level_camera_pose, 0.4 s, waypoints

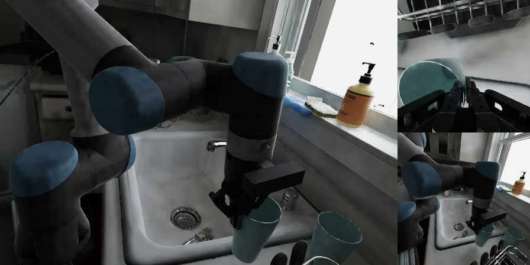R 126 338 365, 11 99 4, -91 12 -40, 4. Camera 490, 6 42 91, 99 -14 0
R531584341511599504409512460004

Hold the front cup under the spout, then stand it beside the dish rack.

R532593339511599504409511460000
